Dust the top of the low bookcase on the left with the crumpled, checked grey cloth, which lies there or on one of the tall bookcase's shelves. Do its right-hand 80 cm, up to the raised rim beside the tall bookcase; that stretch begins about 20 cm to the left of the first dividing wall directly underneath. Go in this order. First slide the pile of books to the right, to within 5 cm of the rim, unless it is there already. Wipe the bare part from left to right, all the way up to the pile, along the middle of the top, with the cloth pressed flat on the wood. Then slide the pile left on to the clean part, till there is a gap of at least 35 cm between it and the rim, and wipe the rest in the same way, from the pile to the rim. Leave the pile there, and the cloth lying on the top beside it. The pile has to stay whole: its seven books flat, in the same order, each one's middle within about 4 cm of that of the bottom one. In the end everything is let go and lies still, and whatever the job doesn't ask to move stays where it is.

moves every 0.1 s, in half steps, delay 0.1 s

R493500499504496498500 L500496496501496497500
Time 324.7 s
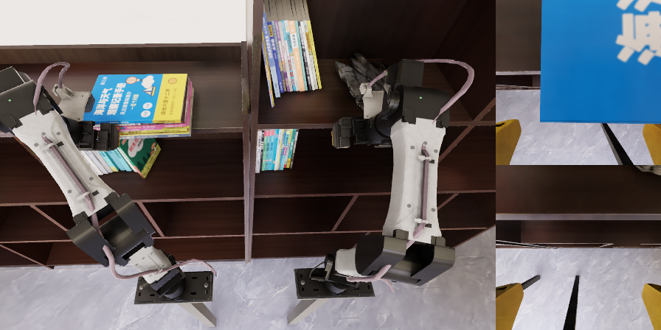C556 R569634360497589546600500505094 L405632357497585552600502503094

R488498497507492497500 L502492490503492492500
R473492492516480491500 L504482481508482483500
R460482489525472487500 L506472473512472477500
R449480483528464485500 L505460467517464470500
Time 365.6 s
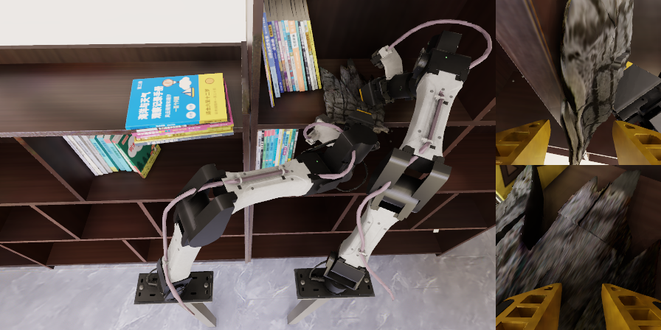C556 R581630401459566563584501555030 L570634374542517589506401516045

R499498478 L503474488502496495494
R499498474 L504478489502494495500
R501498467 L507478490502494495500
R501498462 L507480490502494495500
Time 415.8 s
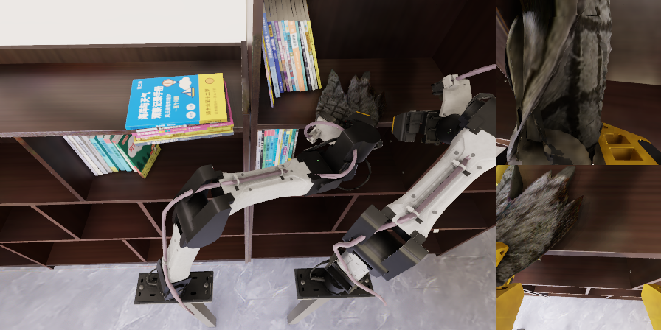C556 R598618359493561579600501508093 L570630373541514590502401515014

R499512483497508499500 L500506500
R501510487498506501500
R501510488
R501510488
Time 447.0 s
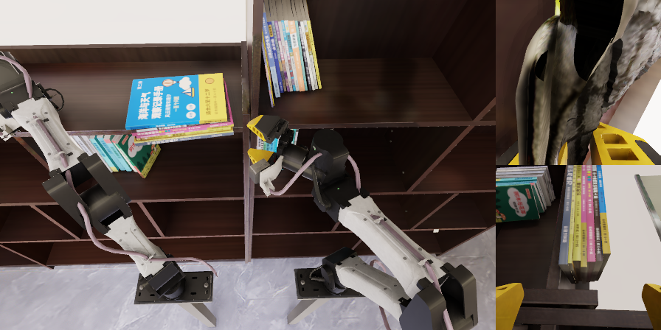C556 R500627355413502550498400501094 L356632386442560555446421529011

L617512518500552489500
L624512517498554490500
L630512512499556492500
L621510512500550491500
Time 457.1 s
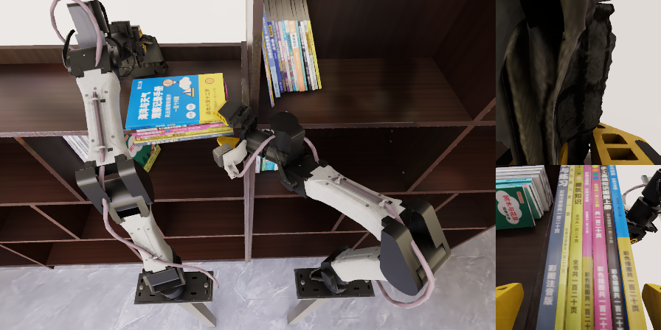C556 R479627366413504548497400502094 L429603421511534593492407535011

R498496505 L562392457531512506500
R500496504503502501495 L557392455531512506500
R500496504503502501495 L551394451529512507500
R499496503501502502490 L551394451527512508500
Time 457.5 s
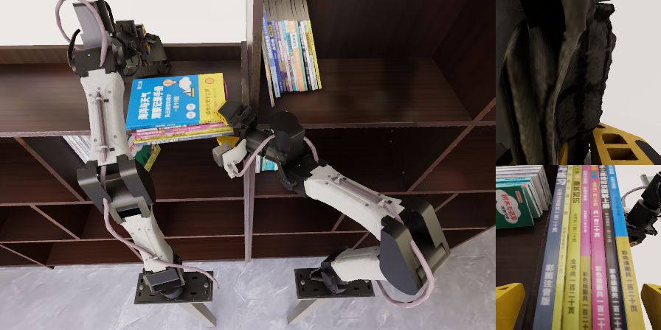C556 R479627366413503549497400502091 L430603421510533594492406534011

R499498503500500500490 L551394453529512507500
R499498503500500500490 L551392453529512507500
R501496502501500502490 L543402455527510506500
R500496500501500502490 L528424459519508504500
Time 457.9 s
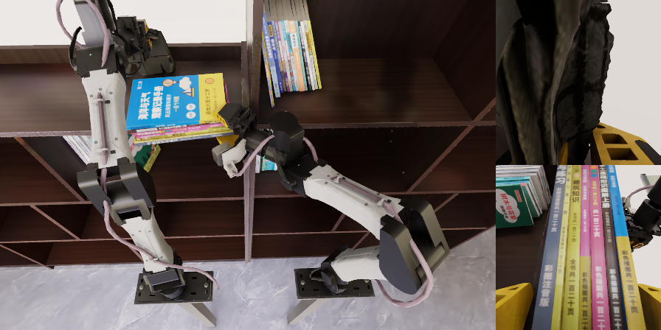C556 R479627366413503549498400502076 L434598420512528595494405529011

R500498500500500500490 L516450473512504503500
R500500500500500500490 L509478490505502502500
R500502500500500500490 L504492500
R500504500499500498490 L501494502
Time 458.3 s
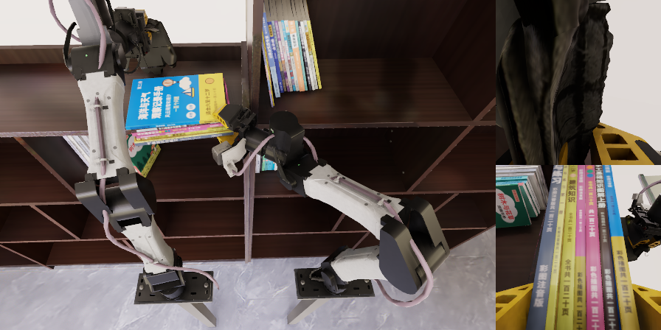C556 R479626366413502549498400501065 L437590415514522597496403523011

R500504500500500500495 L499496503
R500502500500500500495
R500504500500500500495 L500506504
R500502500500500500505 L498508505
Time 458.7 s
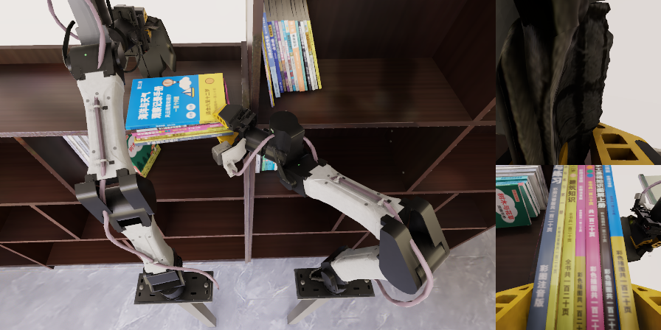C556 R479626366413502549498400501064 L437588415514521597496402522011

L498508505
L498510505
L498508505
L498508505
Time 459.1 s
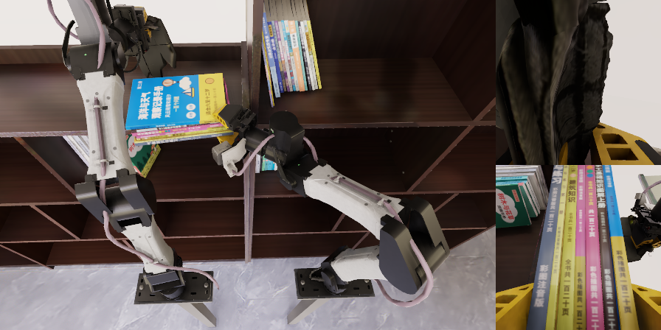C556 R479626366413502549498400501064 L437588415514521597496402522011

L498508505
L499506503
hold
hold
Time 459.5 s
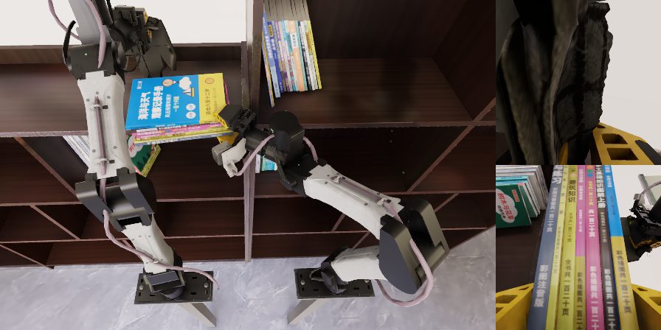C556 R479626366413502549498400501064 L437589415514522597496403522011

hold
R500490496508500499490
R501480493517500499490
R501480493517500499490
R501480493515500500490
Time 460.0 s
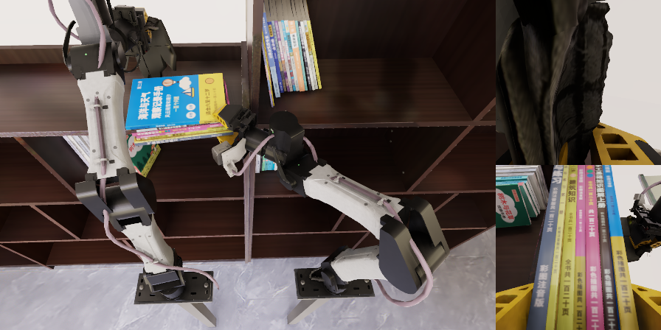C556 R479626366413502549498400501064 L437589415514522597496403522011

R501480493515500500490
R501480493515500500490
R501480493515500500490
R501480493515500500490
R501482493513500499490
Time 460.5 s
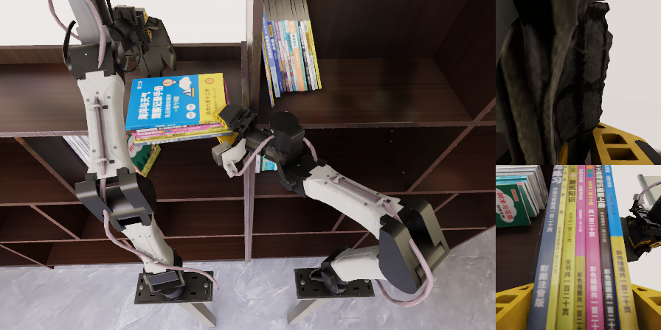C556 R479626366413501549499400500064 L437589415514522597496403522011

R501482493513500499490
R501482493513500499490
R501482493511500500490
R501484493511500500490
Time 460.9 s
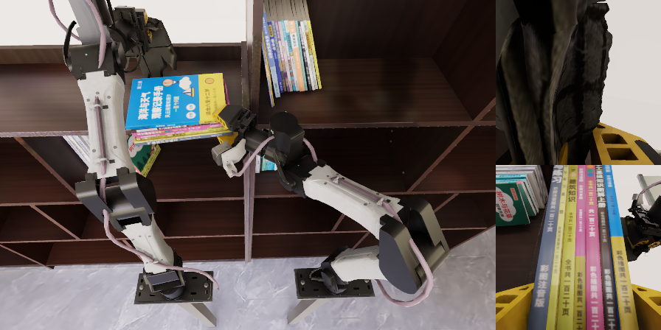C556 R479626366413501550498400499064 L437589416514522597496403523011

R501484493511498500490
R501484493509498500490
R501486493506498499490
R502488495
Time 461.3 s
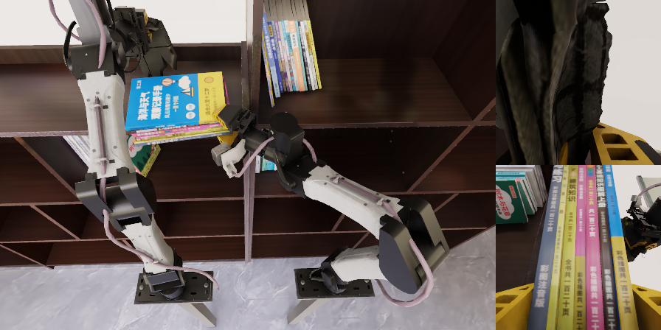C556 R479626366413500550497400496064 L437590416514522597496403523011

R502488495
R503490497
R503490497
R504490498
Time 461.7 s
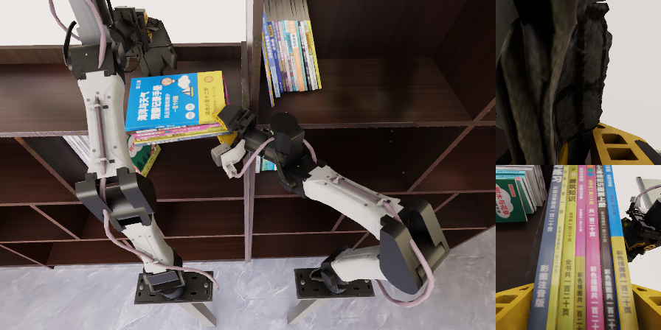C556 R479626366413500550497400495064 L437590416514522597496403523011

R504490498
R502490499
R502492499
R502492499
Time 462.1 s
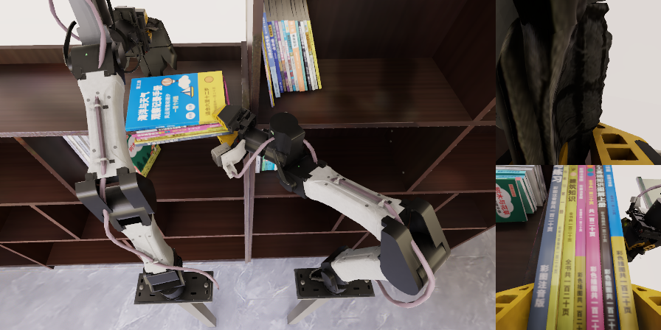C556 R479625366413500550497400495064 L437590416514522597496403523011

R499492498
R498492496
R498492496
R499492498
R499492498
R499492498
R498492496
R494492496
R489492496
R479492498
R469492499
R449492499
R435492501
R418494503
R412496504
